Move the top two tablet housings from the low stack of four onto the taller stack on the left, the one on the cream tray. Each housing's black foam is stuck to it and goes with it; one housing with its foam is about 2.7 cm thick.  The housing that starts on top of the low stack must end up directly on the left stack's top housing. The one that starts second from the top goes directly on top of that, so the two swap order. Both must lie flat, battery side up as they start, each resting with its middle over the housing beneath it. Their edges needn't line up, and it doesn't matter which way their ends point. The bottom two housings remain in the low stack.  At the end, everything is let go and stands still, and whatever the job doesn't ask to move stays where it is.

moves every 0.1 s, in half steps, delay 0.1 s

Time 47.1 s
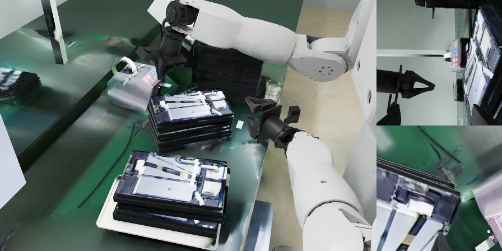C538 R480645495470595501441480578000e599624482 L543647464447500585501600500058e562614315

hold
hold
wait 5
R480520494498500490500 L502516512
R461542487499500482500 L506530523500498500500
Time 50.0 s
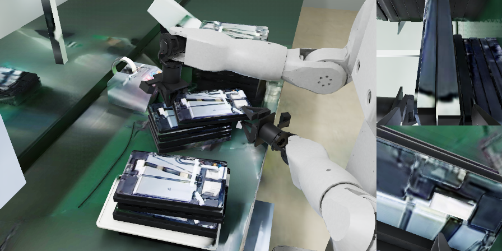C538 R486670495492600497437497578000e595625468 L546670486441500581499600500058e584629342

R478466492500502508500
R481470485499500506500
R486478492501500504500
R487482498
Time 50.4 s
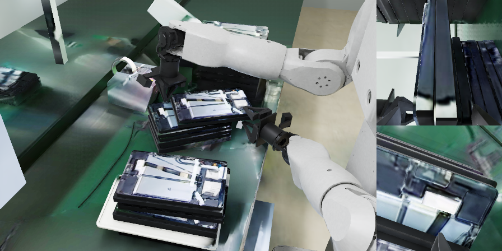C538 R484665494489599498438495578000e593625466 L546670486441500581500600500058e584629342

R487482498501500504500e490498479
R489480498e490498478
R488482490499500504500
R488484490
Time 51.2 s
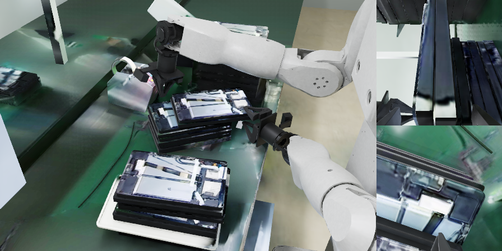C538 R482660494486599498438493578000e591624464 L547671486441500581500600500058e584629342

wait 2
L500500512
L502500522
L501498528500500500489
L502498532500500502489
L499500518500500502460
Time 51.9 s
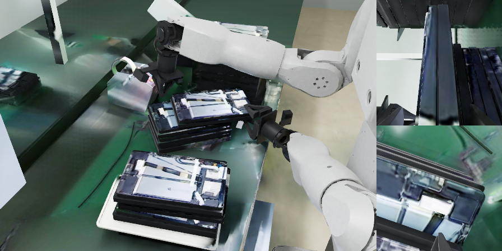C538 R481660494486599498438493578000e591624464 L547670490441500581500600500050e585629345

L499500506500498500460
L498500500500498500468
L496500499500500502474
L496500499500500502474
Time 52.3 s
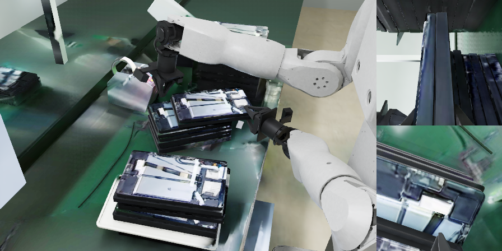C538 R481660494486599498438493578000e591624463 L548670492442500581500600500027e585629347

L495500497500500502474
R468476494502500510500 L498480498
R438454485504500520500 L498458498
R418438477502500524500 L494440491
R416434473502500524500 L490422488
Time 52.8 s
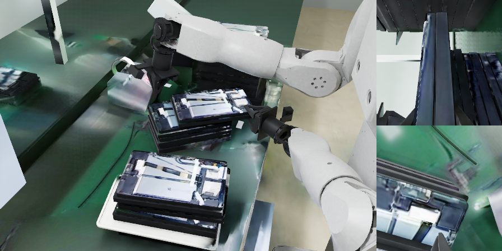C538 R477657493481598500439488578000e589623462 L548669491442502581502600498027e584629346

R450462483501500514500 L491436496505500505490e490496479
R484488491 L488452502508500509490e499500494
R504508499 L498466509507500507490
R509512502 L508472511507502507490
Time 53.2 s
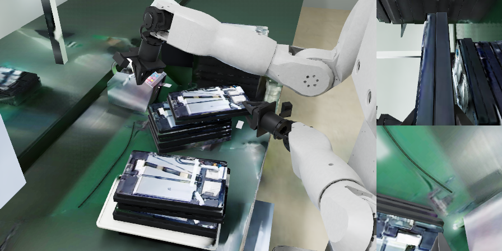C538 R464646489469595501440479577000e582620459 L546663488440505580503600496027e582628341

R507510503 L508472511507502507490
R507510503 L504470509507502507490
R504508501 L501474508505502505490
R504504501 L501484506
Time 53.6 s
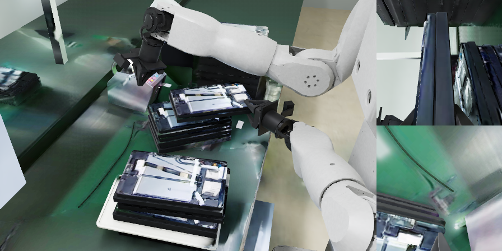C538 R465647489469595501440480578000e583621459 L547662489441503581502600497027e582629341

L496492503
L496496501
hold
hold
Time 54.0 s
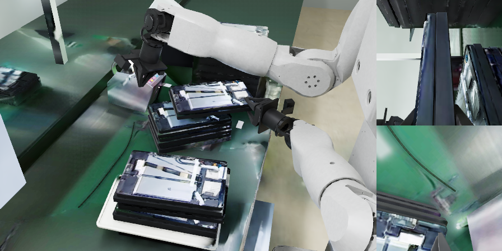C538 R465648489470595501440480578000e583621459 L547660489441502581501600498027e582628341

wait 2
L495492472500502500490
L487484443500506500490
L482480424500506500490
L478498437
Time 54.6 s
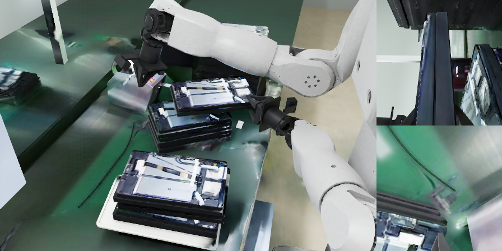C538 R465648489470595501440480578000e583621459 L547656485444500583501600500027e580627335

L478500439496502499490
L485488440498506498490
L485472430502508500490
L481486443
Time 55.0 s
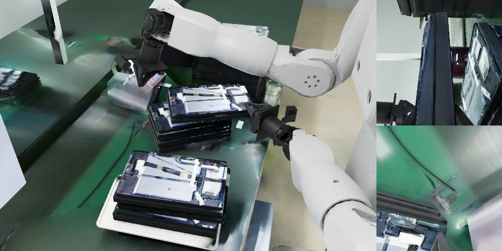C538 R465648489470595501440480578000e583621459 L545655474446502584501600499027e577624324

L479494441498502500490
L482490436498504498490
L482478428500506498490
L479486443
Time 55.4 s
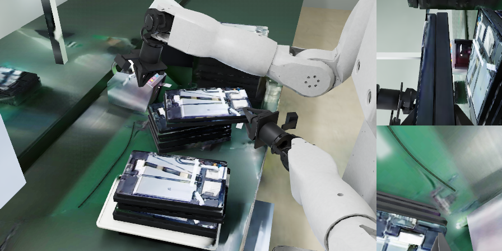C538 R465648489470595501440480578000e583621459 L542651462450501587501600500027e575619311

L476492439498502500490
L480490435498504498490
L482480426500508500490
L479486443
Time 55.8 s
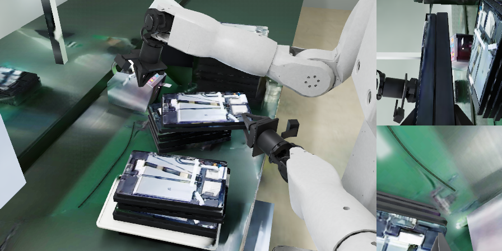C538 R465648489470595501440480578000e583621459 L540648451454501589501600499027e573613300

L474494438498500500490
L477494433498502498490
L484486424500506498490
L481492441
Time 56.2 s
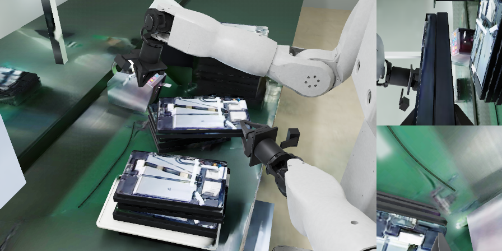C538 R465648489470595501440480578000e583621459 L538646439458501591501600500027e573606290

L476498437498500500490
L479496433500504500490
L484490424500508500490
L478498439
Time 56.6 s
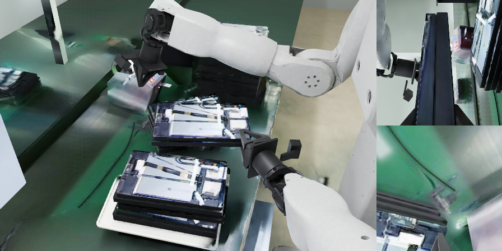C538 R465648489470595501440480578000e583621459 L536644428462500592500600500027e573599280

L474502436498500498490
L479498433500502498490
L481498422500504500490
L478504435
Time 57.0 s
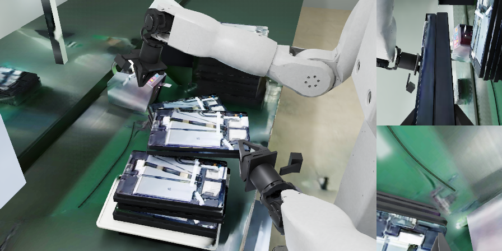C538 R465648489470595501440480578000e583621459 L534644416465500594501600500027e574591273

L478504435498502498490
L479502431498504498490
L477498421500504500490
L474502436
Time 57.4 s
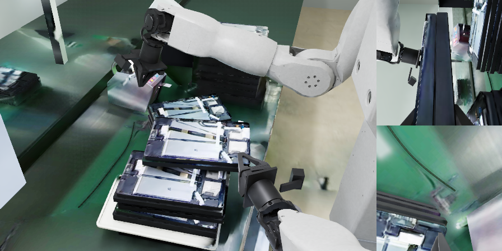C538 R465648489470595501440480578000e583621459 L533643406469500595501600500027e576585267

L476510435496500499490
L480508435498504498490
L480504435
L476508437496500501490
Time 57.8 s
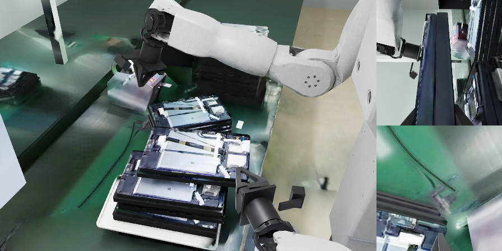C538 R465648489470595501440480578000e583621459 L530644393473500596501600500027e577577261

L482510461
L488516478
L490522490
L492526489
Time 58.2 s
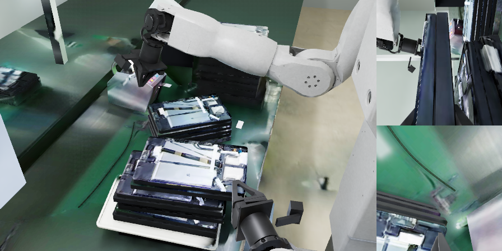C538 R465648489470595501440480578000e583621459 L528646386474501597499600498027e578574259

L494520491
L497516493
L495516493
L495520493
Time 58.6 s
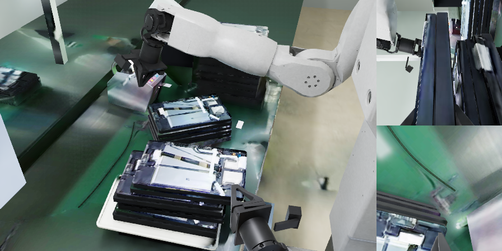C538 R465648489470595501440480578000e583621459 L528649386474501597499600498027e578576260

L497522493
L497522494e513516504
L497518494e515514503
L497512494499494496490
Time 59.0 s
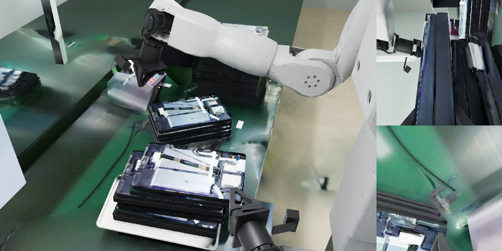C538 R465648489470595501440480578000e583621459 L527651386474501597498600499027e578578261

L500514492499496494490
L499512492
L497510493
L496510491
L497510493
L497508493
L495508495
L495506497
L498504498
L498502498
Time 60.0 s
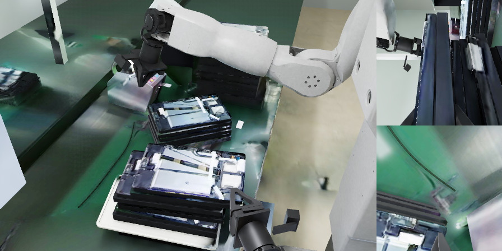C538 R465648489470595501440480578000e583621459 L527651386474500596500600500027e579579262

L498502498
hold
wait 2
L500502500500500500533
L500500500500500500533
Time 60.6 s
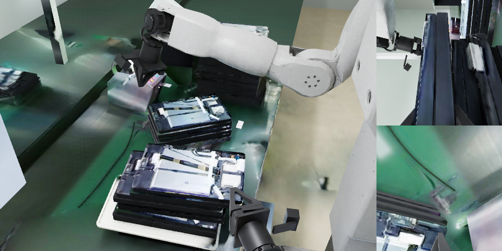C538 R465648489470595501440480578000e583621459 L527651386473500596500600500027e579579262

L502500500500500502528
L506504501498502502508
L508504500
L506502499
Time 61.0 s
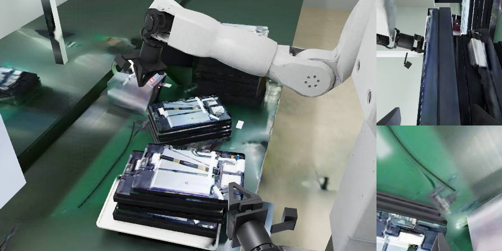C538 R465648489470595501440480578000e583621459 L526651386472500596500600500058e579579262

hold
L532502496
L561502490
L557504489
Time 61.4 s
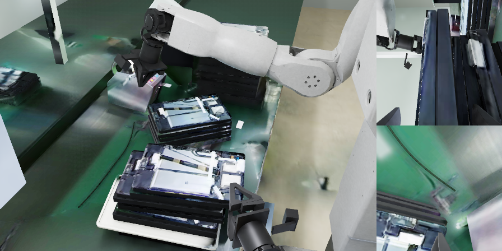C538 R465648489470595501440480578000e583621459 L527651386472500596499600499058e579579261

L550510515499498496500
L539510544
L535506546502498500500
L526504560504496499500
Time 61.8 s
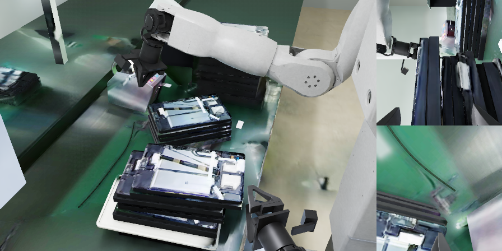C538 R465648489470595501440480578000e583621459 L537653388470501596499600499058e582580261

L519514566500494498500
L516516574500494498500
L513506557
L513508557502496500500e508544531
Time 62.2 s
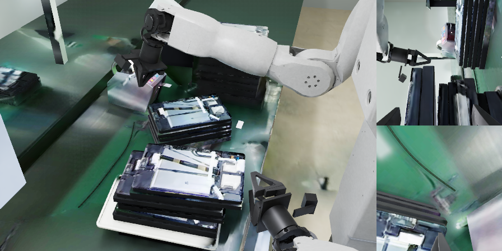C538 R465648489470595501440480578000e583621459 L540655399467501594499600498058e582587266

L512516561500494500500e509548537
L516520572502494498500
L517510558
L513510557500496500500
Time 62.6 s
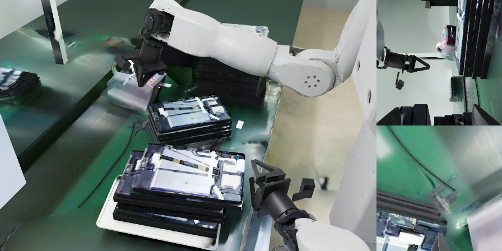C538 R465648489470595501440480578000e583621459 L542657412464499593500600501058e583596273

L507518558498494500500
L509522570500494500500
L513510559
R500508498499500496500 L511510559502496500500
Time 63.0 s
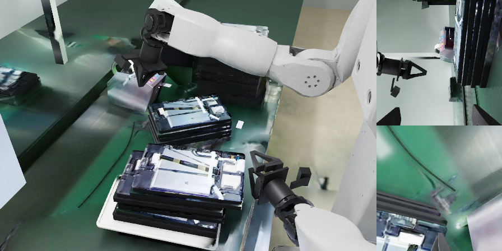C538 R465648489470595501440480578000e583621459 L543659424461499592499600500058e582604282

R498516498 L505518560498494500500
R496520499499500494500 L504524573498492498500
R496510499 L509508559
R494506499500500498500 L507508558502498500500
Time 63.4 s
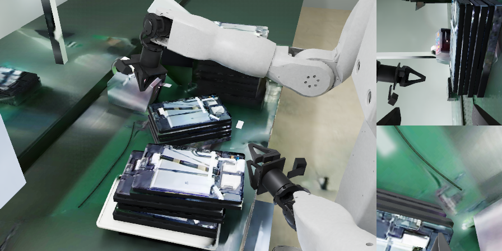C538 R466652489474596500439484578000e583621459 L544663435457500590499600499058e583611291

R494508499501500496500 L501518561500496500500
R493512497 L497526570498492498500
R493506497500500498500 L503510558
R493508497499500496500 L505510558502496500500
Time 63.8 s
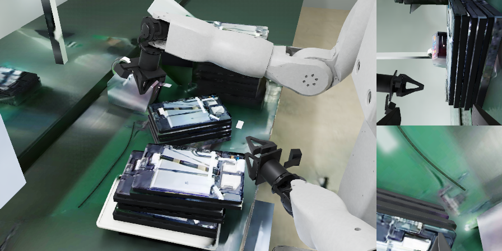C538 R466655489476597500439485578000e581620459 L544666446454501589500600499058e583618301

R493510497499500494500 L499518561500494500500
R491512498 L495526570500494500500
R491506498 L503510557
R493508497499500496500 L503506558502496500500
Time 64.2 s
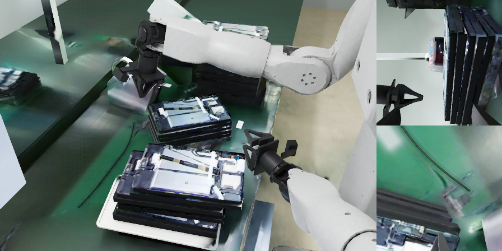C538 R466658488479598499439488578000e580619459 L544669458452500588500600500058e584623313

R495512497 L497518560498492500500
R493512497499500496500 L495526570498492500500
R493508497 L503508558e499514559
R493508497501500496500 L503506558502496500500e499512557
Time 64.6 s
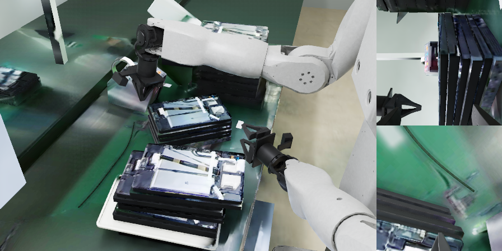C538 R466661488482598498438490578000e579618460 L544673469448501586500600499058e585627324

R491508498501500496500 L496512554
R491508496499498496500 L492518552498494500500
R493506495 L496504552
R493502497 L498500531
